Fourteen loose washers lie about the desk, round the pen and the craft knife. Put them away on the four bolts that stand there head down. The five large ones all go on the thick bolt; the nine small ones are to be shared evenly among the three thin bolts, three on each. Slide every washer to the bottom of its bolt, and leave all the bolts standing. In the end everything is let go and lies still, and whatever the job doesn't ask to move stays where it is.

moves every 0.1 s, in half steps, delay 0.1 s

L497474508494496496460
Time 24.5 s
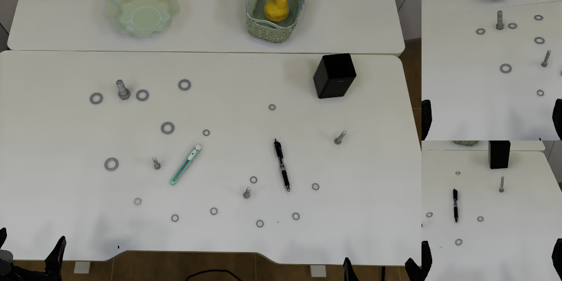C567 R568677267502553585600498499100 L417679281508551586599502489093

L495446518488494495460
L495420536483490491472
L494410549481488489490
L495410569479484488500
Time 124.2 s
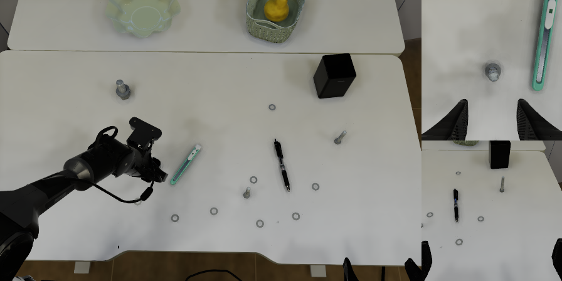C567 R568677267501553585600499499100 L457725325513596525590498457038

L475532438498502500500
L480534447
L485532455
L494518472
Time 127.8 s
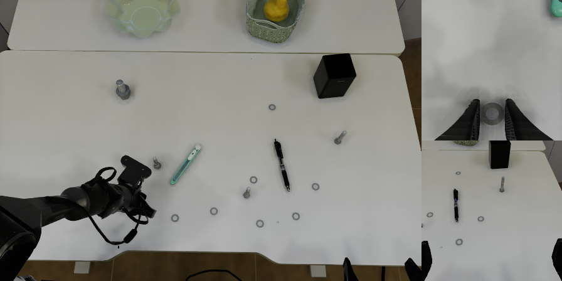C567 R568677267501553585600499499100 L452740312514596524589499454019

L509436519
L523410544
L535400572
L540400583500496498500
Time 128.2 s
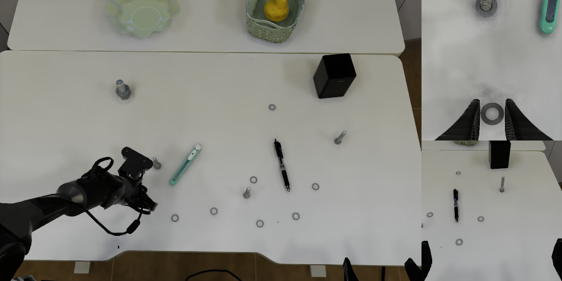C567 R568677267501553585600499499100 L455729317513596523589499454018

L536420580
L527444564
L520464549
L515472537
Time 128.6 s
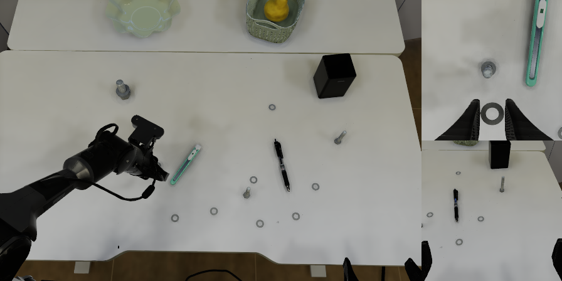C567 R568677267501553585600499499100 L461719330513596524589499455018

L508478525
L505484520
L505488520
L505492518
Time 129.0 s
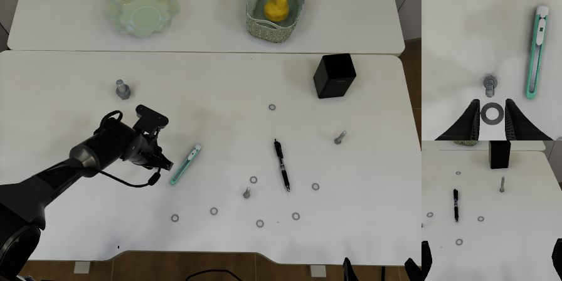C567 R568677267501553585600499499100 L463718333513596523589499455018

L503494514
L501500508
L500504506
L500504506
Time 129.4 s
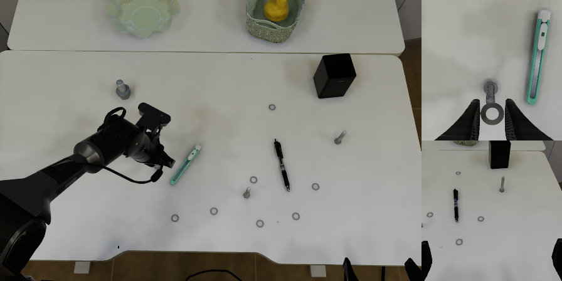C567 R568677267501553585600499499100 L463720334512597522589499455018

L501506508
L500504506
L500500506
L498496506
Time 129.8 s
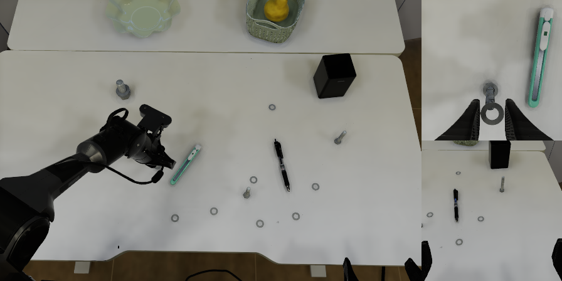C567 R568677267501553585600499499100 L463722334512597522589499455018

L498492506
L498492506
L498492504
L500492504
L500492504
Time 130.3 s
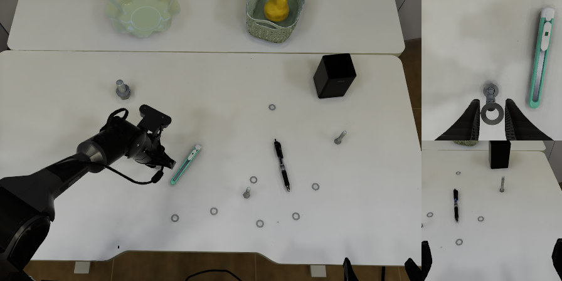C567 R568677267501553585600499499100 L463722335512597522590498456018

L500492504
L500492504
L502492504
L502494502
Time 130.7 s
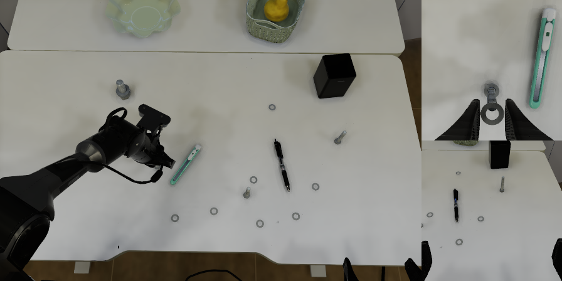C567 R568677267501553585600499499100 L463722335513597522590498456018

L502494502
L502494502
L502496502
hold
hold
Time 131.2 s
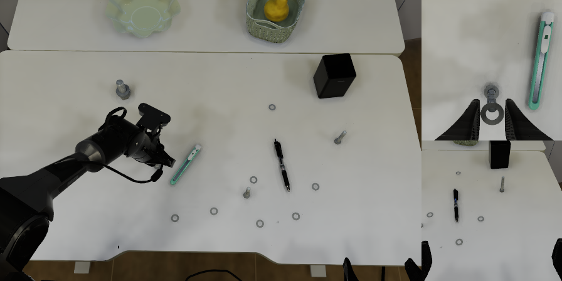C567 R568677267501553585600499499100 L463721335513597523590498456018

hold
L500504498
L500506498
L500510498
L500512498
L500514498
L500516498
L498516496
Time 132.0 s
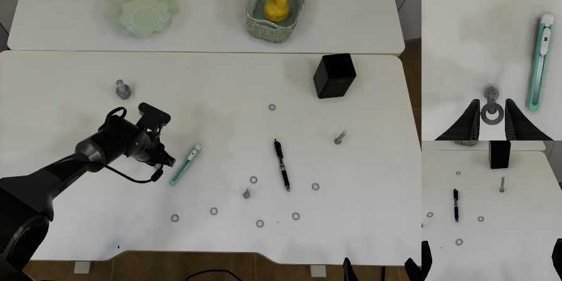C567 R568677267501553585600499499100 L464721336514596524590498456018

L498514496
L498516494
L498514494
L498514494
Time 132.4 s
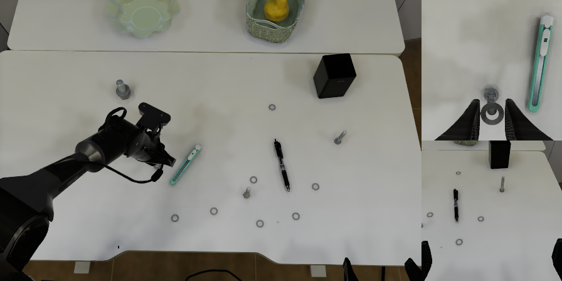C567 R568677267501553585600499499100 L463722336514596523590498456018

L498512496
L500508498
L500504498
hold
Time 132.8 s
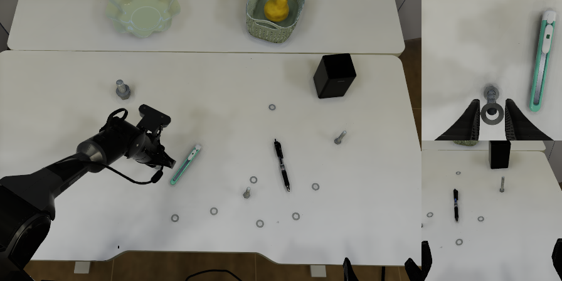C567 R568677267501553585600499499100 L463723335513597523590498456018

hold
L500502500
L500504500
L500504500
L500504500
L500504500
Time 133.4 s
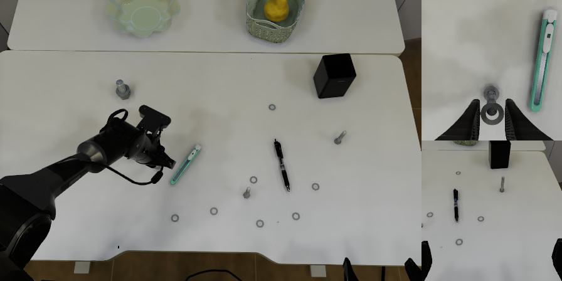C567 R568677267501553585600499499100 L463724335513597523590498456018

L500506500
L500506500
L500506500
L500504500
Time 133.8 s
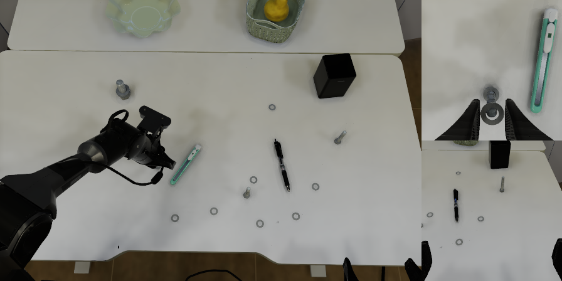C567 R568677267501553585600499499100 L463725335513597523590498456018

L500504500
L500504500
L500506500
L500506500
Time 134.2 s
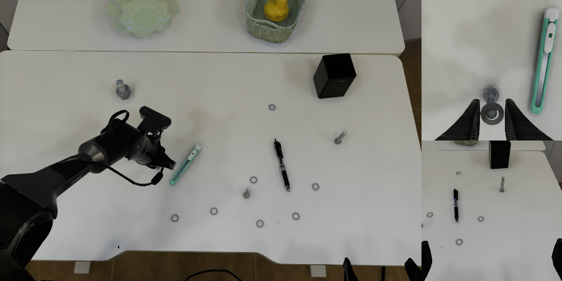C567 R568677267501553585600499499100 L463725335513597523590498456018

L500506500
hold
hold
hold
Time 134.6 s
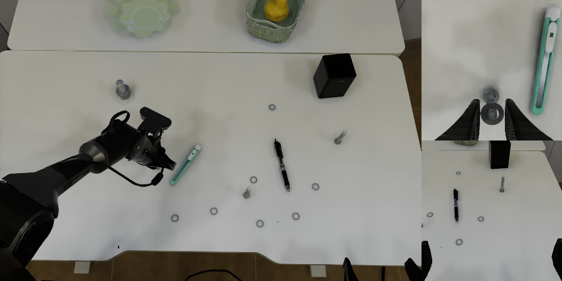C567 R568677267501553585600499499100 L463726335513597523590498456018

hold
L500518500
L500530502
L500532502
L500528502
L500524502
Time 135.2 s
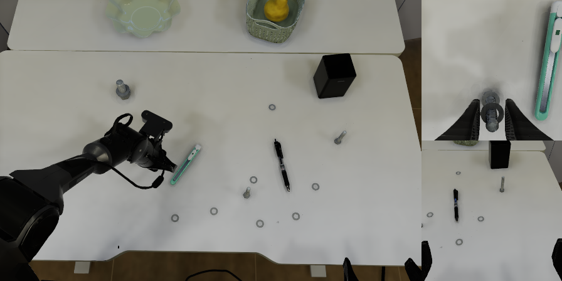C567 R568677267501553585600499499100 L464731335513597522590498456018

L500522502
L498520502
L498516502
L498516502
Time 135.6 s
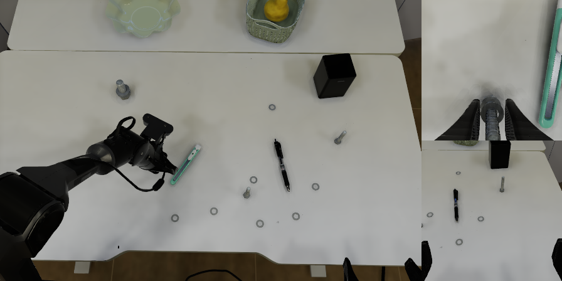C567 R568677267501553585600499499100 L464735335513597522590498456018

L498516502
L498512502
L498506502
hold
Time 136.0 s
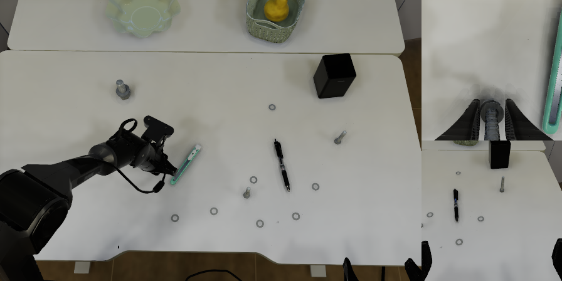C567 R568677267501553585600499499100 L464736335513597522590498456018

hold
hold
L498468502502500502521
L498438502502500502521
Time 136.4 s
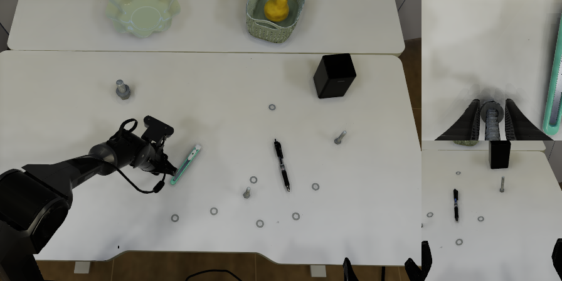C567 R568677267501553585600499499100 L464736335513597523590498456027

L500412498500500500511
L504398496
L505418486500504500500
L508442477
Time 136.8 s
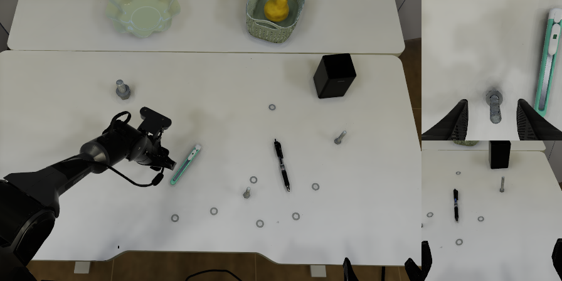C567 R568677267501553585600499499100 L463722335513596524590499456038

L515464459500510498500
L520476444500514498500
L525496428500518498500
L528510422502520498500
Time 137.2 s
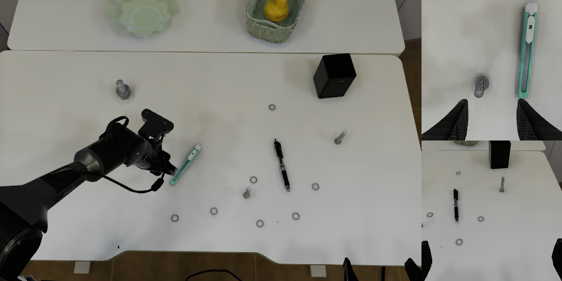C567 R568677267501553585600499499100 L466720326515596522586499449038

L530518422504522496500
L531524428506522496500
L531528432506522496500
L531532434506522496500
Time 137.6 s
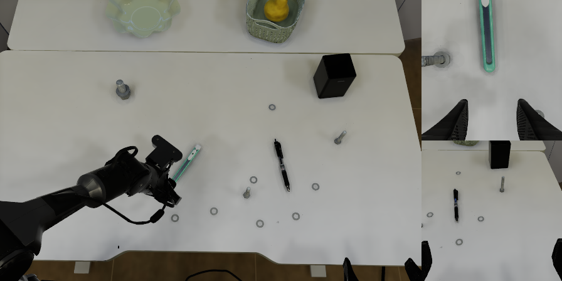C567 R568677267501553585600499499100 L471726313518596521578499438038

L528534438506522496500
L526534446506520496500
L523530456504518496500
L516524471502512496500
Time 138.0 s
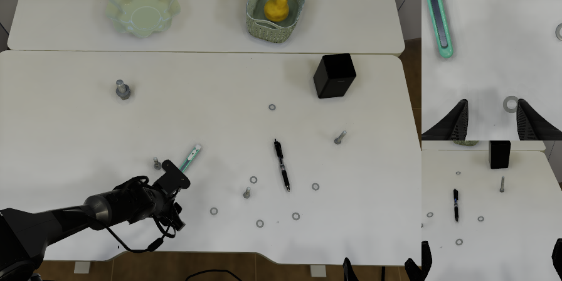C567 R568677267501553585600499499100 L474732304522595521571499430038

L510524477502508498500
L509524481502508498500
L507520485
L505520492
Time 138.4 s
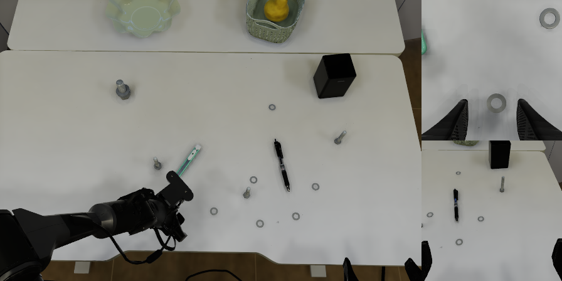C567 R568677267501553585600499499100 L475735301524595521569499427038

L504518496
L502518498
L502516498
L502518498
